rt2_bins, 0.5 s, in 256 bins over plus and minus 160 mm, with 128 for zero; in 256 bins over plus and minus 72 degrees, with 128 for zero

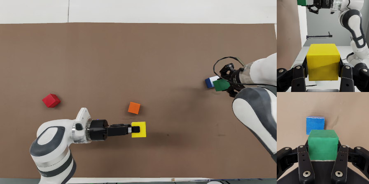R 570 -369 120, 3 -2 -100, -95 -32 -2, 49. L 397 5 215, 3 -100 7, 1 7 100, 49. Camera 465 5 752, 12 -1 -99, -1 -100 1

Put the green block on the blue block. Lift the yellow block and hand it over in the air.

0 134 123 103 128 127 126 228 152 99 154 100 129 129 227
